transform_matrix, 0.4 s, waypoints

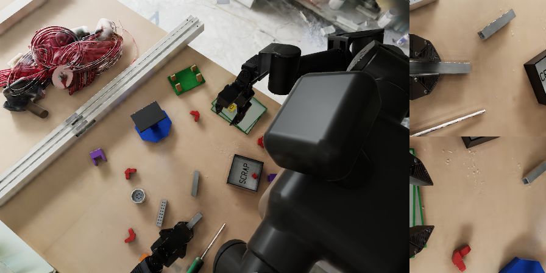R 282 -128 47, 4 40 -92, 100 -8 0, 59. L 148 269 22, -6 -50 -86, -99 12 0, 18. Camera 137 185 964, 17 -22 -96, -79 -62 0
right matrix: 0.075 0.997 0.036 0.282 0.915 -0.083 0.395 -0.128 0.397 0.004 -0.918 0.047; gripper: 0.059
left matrix: -0.105 -0.993 -0.058 0.148 -0.857 0.120 -0.502 0.269 0.505 -0.003 -0.863 0.022; gripper: 0.018

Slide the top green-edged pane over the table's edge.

right matrix: 0.076 0.996 0.037 0.282 0.915 -0.084 0.395 -0.128 0.396 0.004 -0.918 0.047; gripper: 0.060
left matrix: -0.105 -0.993 -0.056 0.148 -0.858 0.119 -0.500 0.270 0.503 -0.004 -0.864 0.055; gripper: 0.000
